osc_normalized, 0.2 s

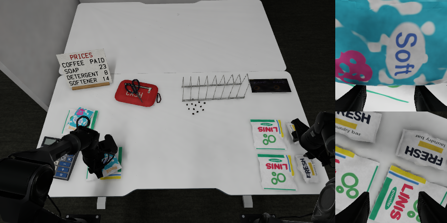R 258 -470 143, 7 -21 -98, -94 -33 0, 51. L 227 298 35, -13 18 -97, -87 -50 2, 52. Camera 14 -7 861, 48 2 -88, 0 -100 -2

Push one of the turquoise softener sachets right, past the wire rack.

[0.000, 0.000, 0.000, 0.000, 0.000, 0.000, -0.04, 0.092, -0.125, 0.002, 0.001, -0.003, -0.146, -0.04]
